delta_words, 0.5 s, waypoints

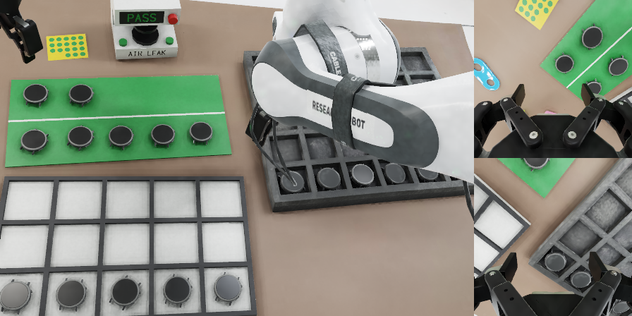R 172 719 502, 0 100 0, 66 0 75, 87. L -294 724 634, -3 100 3, 77 4 -64, 87. Camera 858, 13 85 51, 99 -15 0

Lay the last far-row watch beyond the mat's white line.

R right 0 tipaway 0 open 1 L up 4 near 21 tipnear 2 cw 1 tipright 2 close 1
